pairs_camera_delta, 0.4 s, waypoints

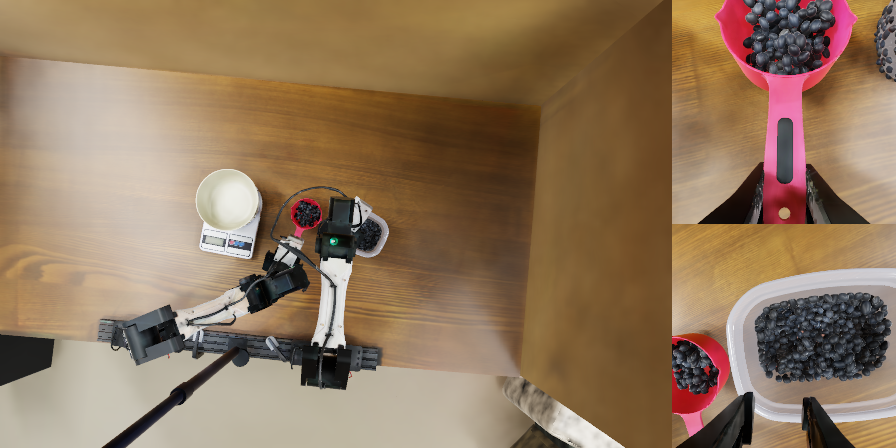R 19 14 1219, 8 -15 99, 83 56 1, 25. L -122 68 1301, 24 -56 79, 93 38 -1, 20. Camera 1342, 0 -7 -100

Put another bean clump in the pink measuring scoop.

R: position x=+15 y=+8 z=-1 rotation rx=-1.1 ry=+1.4 rz=+4.0 grip=+1 | L: position x=+0 y=+0 z=+0 rotation rx=+0.0 ry=+0.1 rz=+0.0 grip=-20
